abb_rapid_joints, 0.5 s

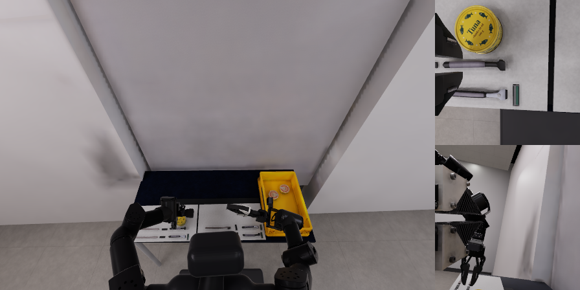R joints -33 -24 22 -42 -54 60 81, 480 -67 300, 22 96 16, 16 12 -98, 11. L joints -76 33 -123 -70 29 32 -41, 460 292 66, -3 5 -100, -100 -2 3, 19. Camera -55 -47 1398, 69 4 -73, 2 -100 -4
T_ROB_R: MoveAbsJ [-32.5,-24.5,22.4,-41.8,-54.4,59.6,81.0], vmax, fine, tool0;
T_ROB_R: g_MoveTo 10.5;
T_ROB_L: MoveAbsJ [-75.8,32.7,-122.7,-69.9,28.5,31.5,-40.6], vmax, fine, tool0;
T_ROB_L: g_MoveTo 18.7;

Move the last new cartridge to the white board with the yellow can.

T_ROB_R: g_MoveTo 0.0;
T_ROB_L: MoveAbsJ [-76.5,34.6,-102.6,-78.1,39.4,10.3,-46.5], vmax, fine, tool0;
T_ROB_L: g_MoveTo 20.1;
